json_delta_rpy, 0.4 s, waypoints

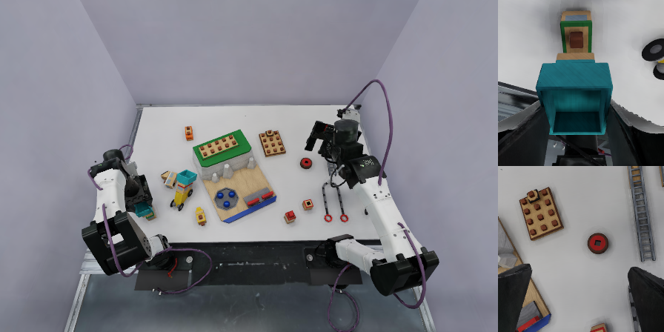R 321 -252 270, 86 -2 -50, -14 -97 -19, 90. L 168 388 98, 10 4 -99, 43 -90 0, 52. Camera -173 14 950, 51 -2 -86, -1 -100 1

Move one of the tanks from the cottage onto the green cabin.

{"right": {"position": {"x": 0.0, "y": 0.1, "z": 0.2}}, "left": {"position": {"x": 8.8, "y": 3.8, "z": -12.5}, "rotation": {"roll": 1.3, "pitch": -2.5, "yaw": 0.5}, "grip": 0.42}}
